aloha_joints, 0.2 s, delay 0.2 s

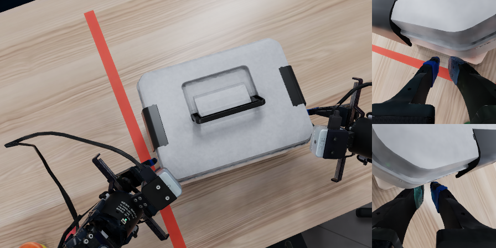R joints 3 68 -55 69 13 -2 33, 262 -264 78, 67 47 -57, 74 -40 54, 8. L joints -15 -28 59 83 3 -10 10, 276 -12 71, 51 -63 -59, -86 -31 -41, 12. Camera 134 -7 817, 25 -10 -96, -37 -93 0
[-0.259, -0.495, 1.026, 1.457, 0.051, -0.169, 0.181, 0.13, 0.058, 1.193, -0.966, 1.197, 0.219, -0.028, 0.572, 0.08]

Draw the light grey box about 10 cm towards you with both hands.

[-0.232, -0.469, 1.050, 1.486, 0.081, -0.126, 0.215, 0.13, 0.027, 1.201, -0.972, 1.258, 0.233, -0.067, 0.544, 0.08]
